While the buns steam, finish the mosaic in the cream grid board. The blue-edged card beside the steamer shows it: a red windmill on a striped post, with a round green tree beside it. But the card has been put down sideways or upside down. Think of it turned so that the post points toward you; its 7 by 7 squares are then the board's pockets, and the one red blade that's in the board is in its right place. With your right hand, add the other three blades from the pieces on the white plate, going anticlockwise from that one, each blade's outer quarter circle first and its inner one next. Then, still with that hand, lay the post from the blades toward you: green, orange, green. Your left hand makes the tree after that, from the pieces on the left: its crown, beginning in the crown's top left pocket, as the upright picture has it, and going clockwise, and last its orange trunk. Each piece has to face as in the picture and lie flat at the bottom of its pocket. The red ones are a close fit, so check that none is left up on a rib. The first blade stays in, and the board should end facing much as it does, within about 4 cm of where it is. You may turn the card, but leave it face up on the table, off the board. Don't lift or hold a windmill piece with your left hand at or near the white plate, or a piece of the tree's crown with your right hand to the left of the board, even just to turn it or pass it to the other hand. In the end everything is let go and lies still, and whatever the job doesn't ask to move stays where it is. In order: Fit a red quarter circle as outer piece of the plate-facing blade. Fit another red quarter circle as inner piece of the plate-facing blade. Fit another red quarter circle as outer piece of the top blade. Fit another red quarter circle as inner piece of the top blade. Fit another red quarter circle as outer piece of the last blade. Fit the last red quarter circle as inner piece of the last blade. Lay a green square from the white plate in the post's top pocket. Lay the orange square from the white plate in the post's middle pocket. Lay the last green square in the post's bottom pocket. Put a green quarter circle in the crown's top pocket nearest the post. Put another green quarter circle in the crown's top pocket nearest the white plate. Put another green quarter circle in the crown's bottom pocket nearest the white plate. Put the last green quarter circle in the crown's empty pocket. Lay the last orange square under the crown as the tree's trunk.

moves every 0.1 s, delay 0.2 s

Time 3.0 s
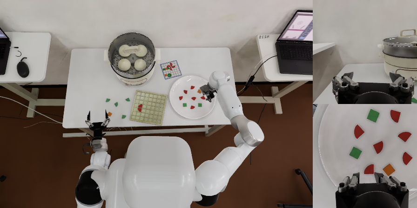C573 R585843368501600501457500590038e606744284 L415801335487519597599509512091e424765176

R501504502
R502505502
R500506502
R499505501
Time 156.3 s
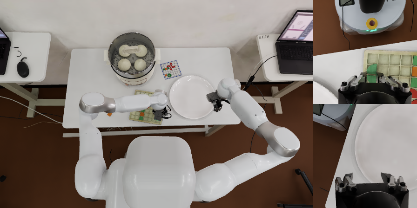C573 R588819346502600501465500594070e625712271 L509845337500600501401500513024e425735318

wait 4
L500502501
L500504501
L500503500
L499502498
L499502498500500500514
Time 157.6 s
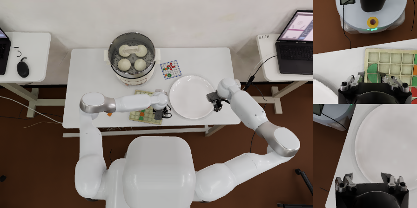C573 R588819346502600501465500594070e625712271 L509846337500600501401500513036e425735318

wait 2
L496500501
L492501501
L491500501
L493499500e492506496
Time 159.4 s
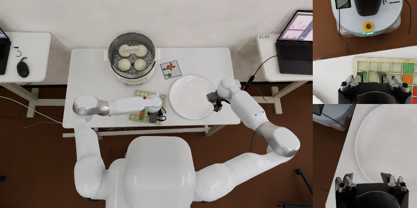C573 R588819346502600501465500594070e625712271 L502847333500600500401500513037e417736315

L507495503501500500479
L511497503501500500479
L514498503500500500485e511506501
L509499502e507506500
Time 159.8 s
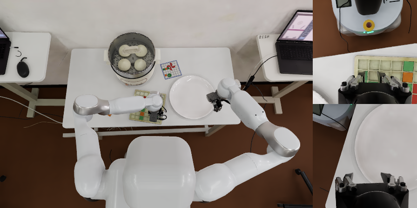C573 R588819346502600501465500594070e625712271 L503846335500600501401500512026e418736315

L507501501500500500492
L507501501500501500493
L507501501500501500495
L505503501
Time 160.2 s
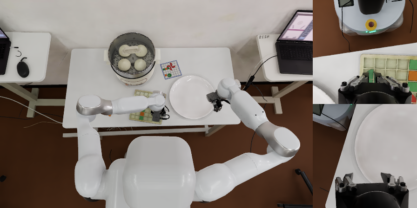C573 R588819346502600501465500594070e625712271 L506846335500600500401500512013e421738316

L503506501
L502504500
hold
hold
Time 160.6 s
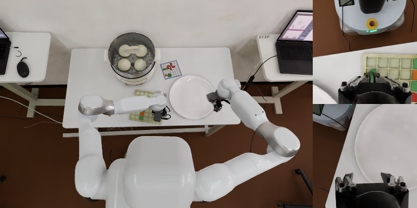C573 R588819346502600501465500594070e625712271 L508847336500600501401500513009e423739316

hold
L495493502501498500500
L489485505501496500500
L470482517502491500529
L457483528504487500529
L446490532505484500521
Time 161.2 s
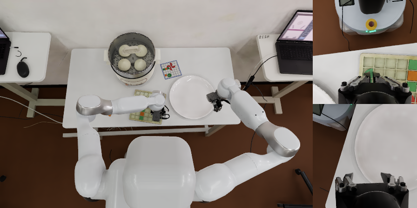C573 R588819346502600501465500594070e625712271 L504845337500600501400500508013e419737315

L447493531505484500505
L445496531505484501500
L445496533505484501500
L446498532504484501500
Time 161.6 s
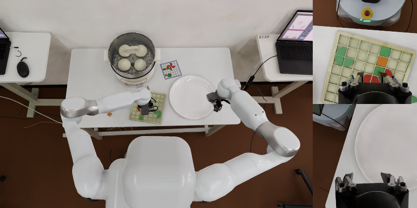C573 R588819346502600501465500594070e625712271 L484842349498600507401499487037e404733311

L446499533504483501500
L453501529504485501500e483503486
L460503524504488501500e487505488
L474508514502492501500
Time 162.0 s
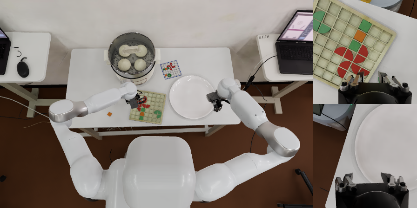C573 R588819346502600501465500594070e625712271 L463842362495599512406500465037e395731305

L483509510501495500500
L493505506
L497500503
L500498502
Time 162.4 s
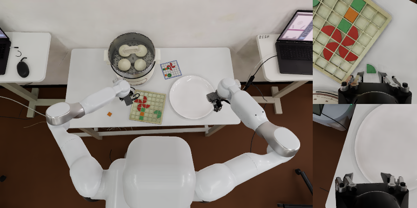C573 R588819346502600501465500594070e625712271 L453845367493599514410500456037e392733303

L500498501
L500498501
L500498501
L500498501
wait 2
L500504501
L500508501
L501510500
L502510498
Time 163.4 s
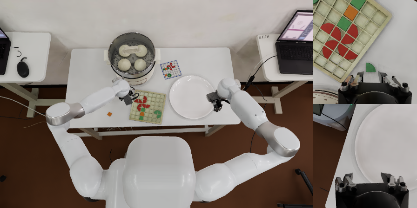C573 R588819346502600501465500594070e625712271 L453845368493599515411500455037e392733302

L501507498500500501494
L500505499500500501494
L501503499499500500485
L501502499499500500488
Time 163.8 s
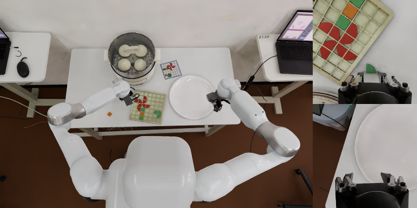C573 R588819346502600501465500594070e625712271 L453848368493599515411500455034e393735303

L501502499500500500492
L501501499
L501501498
L501501498
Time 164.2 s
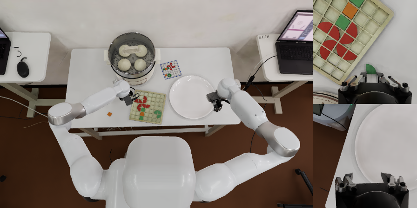C573 R588819346502600501465500594070e625712271 L453848368492599515411500455024e393735303

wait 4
L505491496500502500500
L511480493500504500500
L530477485500511500500
L547480478501518500500
L560489469500522500500
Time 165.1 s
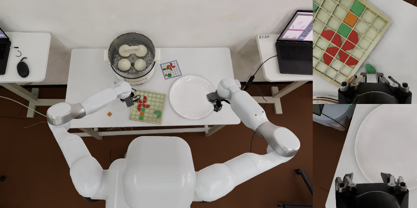C573 R588819346502600501465500594070e625712271 L456845365493599514409499459024e393734303

L562494467500523500500
L560497468501522500500e523511511
L558499469501522499500e526512511
L552502471499519499500
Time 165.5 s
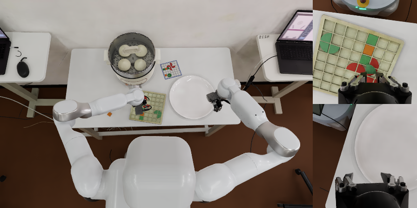C573 R588819346502600501465500594070e625712271 L478841352497599516401499488024e400734307

L544504476500516500500
L529508486501510500500
L517511490500506500500
L505507498
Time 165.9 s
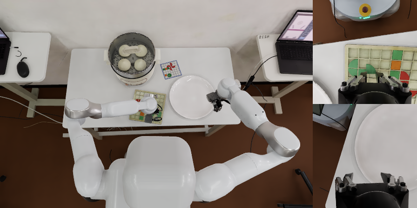C573 R588819346502600501465500594070e625712271 L498843341502599516401500513024e409738311

L501502502
L500499504
L500499503
L500499502
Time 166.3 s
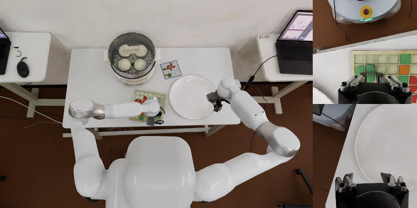C573 R588819346502600501465500594070e625712271 L500845338503599516401500516024e412739312

L500499502
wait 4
L500501501
L500504501500499500500
L500503500
L500502499
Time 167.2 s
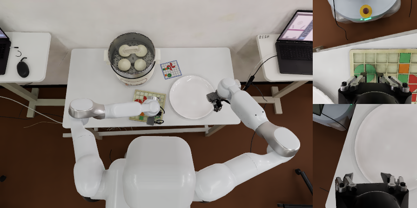C573 R588819346502600501465500594070e625712271 L500845339502599516401500516024e412739312

L500501499500500500514
L500501499500500500514
L500501498500500500511
L501502498
